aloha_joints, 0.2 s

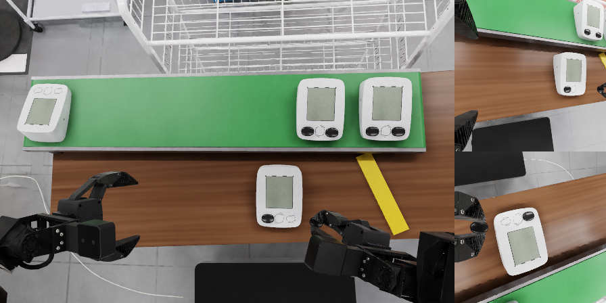R joints -48 -63 79 -142 -53 59 -8, 310 -96 113, 31 41 -86, 94 -28 21, 15. L joints -67 91 -91 -133 21 21 -41, 346 236 173, 20 -47 -86, -97 3 -24, 97. Camera 309 -12 905, 19 11 -98, -2 -99 -12
[-1.167, 1.593, -1.586, -2.320, 0.363, 0.375, -0.722, 1.00, -0.836, -1.106, 1.378, -2.486, -0.924, 1.022, -0.132, 0.15]

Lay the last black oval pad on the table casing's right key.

[-1.167, 1.593, -1.586, -2.320, 0.363, 0.375, -0.722, 1.00, -0.921, -0.982, 1.487, -2.451, -0.718, 1.040, 0.042, 0.12]
